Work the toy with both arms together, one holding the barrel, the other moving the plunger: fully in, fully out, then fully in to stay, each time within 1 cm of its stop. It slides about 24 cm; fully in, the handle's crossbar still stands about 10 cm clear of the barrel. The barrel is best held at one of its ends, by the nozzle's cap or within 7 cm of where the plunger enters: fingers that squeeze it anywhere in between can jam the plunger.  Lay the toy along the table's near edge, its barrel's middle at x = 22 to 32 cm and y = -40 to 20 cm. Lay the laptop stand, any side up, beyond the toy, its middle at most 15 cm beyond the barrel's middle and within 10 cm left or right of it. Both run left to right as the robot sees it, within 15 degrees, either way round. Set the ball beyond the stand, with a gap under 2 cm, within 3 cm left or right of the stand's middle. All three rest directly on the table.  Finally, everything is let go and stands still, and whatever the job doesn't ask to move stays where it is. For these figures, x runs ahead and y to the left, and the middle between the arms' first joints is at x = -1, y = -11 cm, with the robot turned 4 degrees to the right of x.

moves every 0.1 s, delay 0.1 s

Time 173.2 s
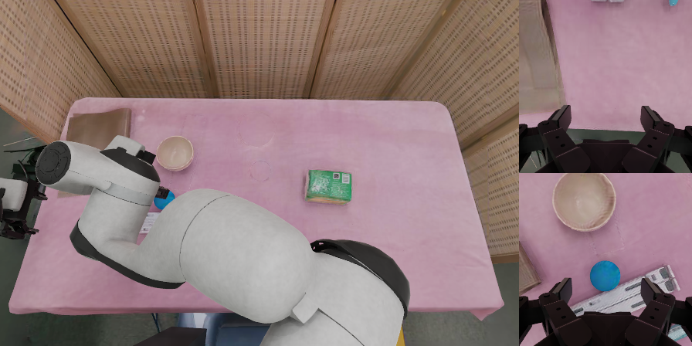C568 R427682311510597522592500460078e516582236 L352689292500600500502500400081e418557223

hold
hold
hold
hold
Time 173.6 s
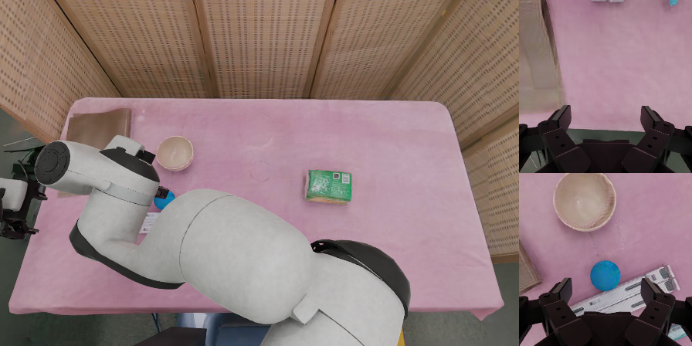C568 R427682311510597522592500461078e516581236 L352689292500600500502500400081e418557223

hold
hold
hold
hold
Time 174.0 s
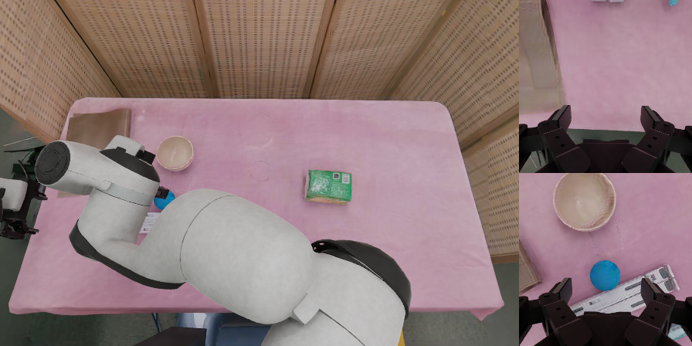C568 R427682311510597522592500461078e516581236 L352689292500600500502500400081e418557223

hold
hold
hold
hold
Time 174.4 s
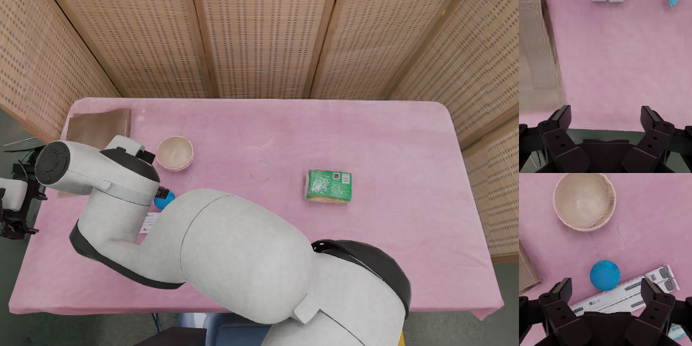C568 R427682311510597522592500461078e516581236 L352689292500600500502500400081e418557223

hold
hold
hold
hold
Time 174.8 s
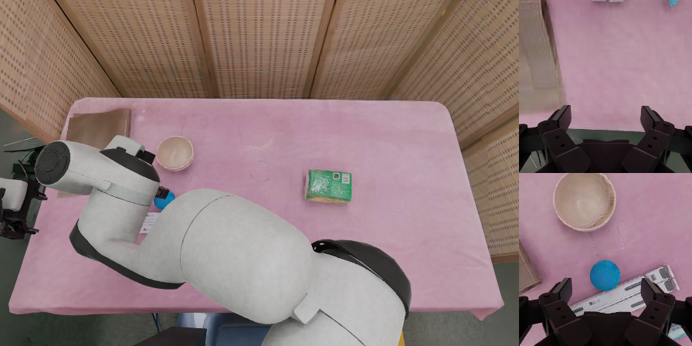C568 R427682311510597522592500461078e516581236 L352689292500600500502500400081e418557223

done
